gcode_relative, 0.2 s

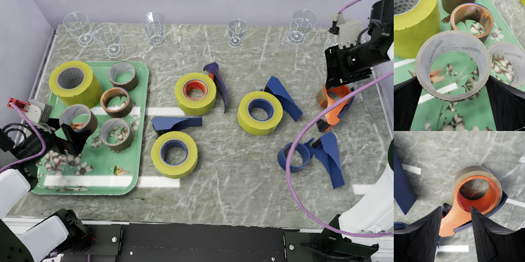R 428 -359 112, 37 13 -92, 32 -95 -1, 39. L 283 358 88, 87 -37 -33, -37 -93 6, 84. Camera -1 2 731, 40 3 -92, 3 -100 -2

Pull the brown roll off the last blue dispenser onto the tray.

T1 G91 G1 X0.0 Y0.0 Z0.0 A0.0 B0.0 C0.0 S38.8
T2 G91 G1 X3.6 Y25.7 Z-10.5 A-0.2 B-0.1 C2.0 S65.3
